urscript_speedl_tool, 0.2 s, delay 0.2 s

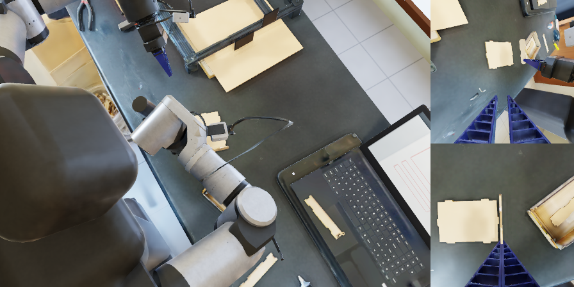R -36 984 275, 33 94 8, 21 1 -98, 3. L -124 895 478, 41 66 -63, 7 -71 -70, 17. Camera 1043, 0 96 29, 100 0 0

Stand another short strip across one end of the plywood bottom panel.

speedl(in_tool([-0.002, -0.001, -0.002, 0.00, 0.00, 0.00]), a=5) # right
rq_move(255) # right
speedl(in_tool([0.000, 0.000, 0.000, 0.00, 0.00, 0.00]), a=5) # left
rq_move(215) # left
